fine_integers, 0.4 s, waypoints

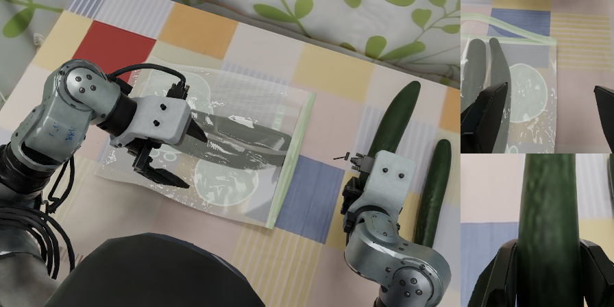R 332 -149 99, 70 -1 -72, 0 -100 1, 37. L 242 100 186, 3 -73 -68, -100 -5 2, 64. Camera 101 -15 690, 32 13 -94, 38 -92 0
33203,-14852,9940,29025,49,11778,3730,24239,10047,18623,17863,-16815,7638,6398

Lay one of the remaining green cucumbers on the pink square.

30549,-11083,14440,30085,8090,12468,0,24512,10131,19156,17824,-16744,7839,6500
